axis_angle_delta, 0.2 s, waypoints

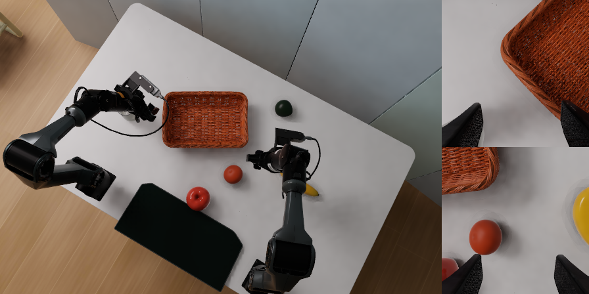R 301 -139 159, 0 28 -96, 40 -88 -25, 61. L 278 273 153, 39 -24 -89, -22 -96 16, 61. Camera 34 -137 1391, 19 11 -98, 50 -86 0

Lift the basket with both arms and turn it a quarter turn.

right position: 2.8 3.1 -1.6; rotation: 0.66 0.20 0.72 2.9; gripper: 6.0
left position: 2.3 0.1 -1.5; rotation: -0.41 0.90 -0.12 5.0; gripper: 6.0
